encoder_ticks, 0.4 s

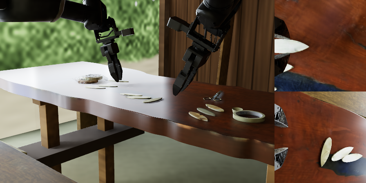R joints -65 -55 94 -87 -17 2 48, 432 -190 62, 0 48 -88, 97 21 11, 43. L joints -51 26 -49 -50 -11 35 -63, 572 257 27, 12 -26 -96, -90 -44 1, 29. Camera -432 -838 300, 70 68 -22, 70 -72 0
1307,1424,3117,1061,1851,2075,2598,43,1466,2345,1496,1482,1918,2444,1330,29

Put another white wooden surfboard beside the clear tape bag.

1227,1683,3226,1224,2101,1872,2644,43,1466,2345,1496,1482,1918,2444,1330,24
